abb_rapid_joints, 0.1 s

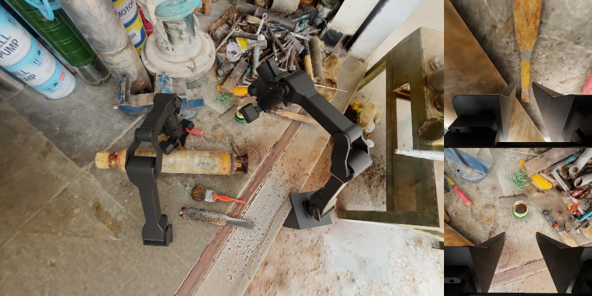R joints 23 111 106 -65 -1 -2, 406 -126 168, 31 15 -94, 43 -90 0, 54. L joints -12 130 104 -82 5 -65, 348 212 30, -33 -2 -94, 76 -60 -25, 29. Camera 37 90 766, 35 -8 -93, -15 -99 3
T_ROB_R: MoveAbsJ [23.5,110.6,106.4,-65.4,-0.8,-2.1], vmax, fine, tool0;
T_ROB_R: g_MoveTo 54.3;
T_ROB_L: MoveAbsJ [-12.4,130.2,103.7,-82.2,5.0,-64.7], vmax, fine, tool0;
T_ROB_L: g_MoveTo 28.6;

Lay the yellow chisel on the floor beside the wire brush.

T_ROB_R: g_MoveTo 55.4;
T_ROB_L: MoveAbsJ [-12.4,130.9,103.6,-81.9,5.0,-64.7], vmax, fine, tool0;
T_ROB_L: g_MoveTo 28.3;
